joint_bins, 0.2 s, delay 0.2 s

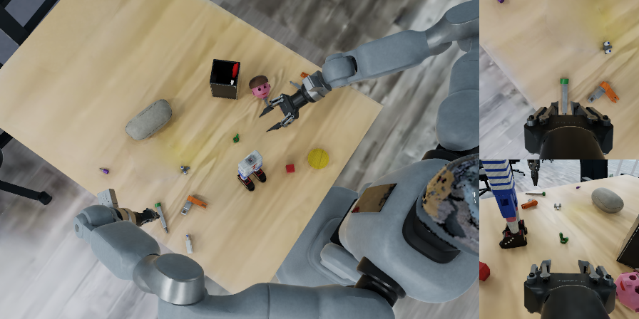R joints -22 23 -54 103 50 -5 -17, 437 -136 49, 40 70 -59, 87 -50 0, 53. L joints -31 -59 128 -50 -94 38 57, 551 320 53, -13 -26 -96, -56 -77 29, 24. Camera 251 250 1356, 14 -18 -97, -82 -57 -1

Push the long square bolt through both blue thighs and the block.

128 128 128 128 128 128 128 136 127 120 145 129 110 119 128 62
